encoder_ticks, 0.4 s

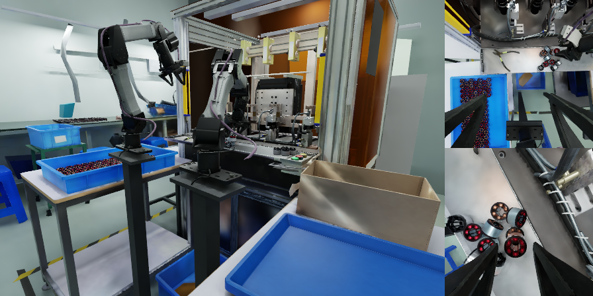R joints 28 133 109 -47 -16 -35, 442 60 197, 14 39 -91, 91 -40 -3, 50. L joints 13 74 91 -80 7 10, 269 273 444, 47 -1 -88, 2 -100 2, 90. Camera -444 -705 376, 71 67 -21, 69 -73 0
2368,3566,3291,1514,1863,1651,50,2197,2884,3081,1137,2126,2166,90

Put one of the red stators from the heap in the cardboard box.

2371,3577,3263,1553,1867,1654,50,2197,2884,3081,1137,2126,2166,90
